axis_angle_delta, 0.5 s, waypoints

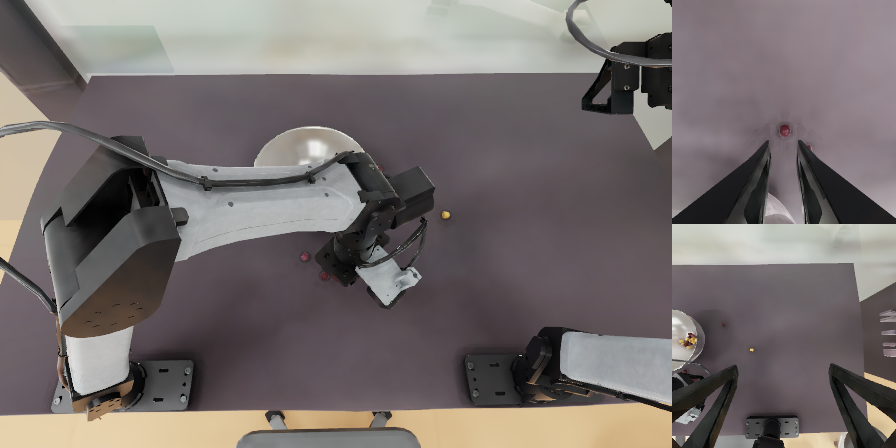R 279 -357 310, 47 0 -88, 0 -100 0, 98. L 177 -34 34, 0 2 -100, -72 69 2, 29. Camera -33 -2 617, 45 -2 -89, -2 -100 1

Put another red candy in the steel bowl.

right position: 0.0 0.0 0.0; rotation: -0.16 -0.96 0.22 0.1
left position: -0.5 0.0 -1.8; rotation: -0.01 0.41 0.91 0.9; gripper: 3.0
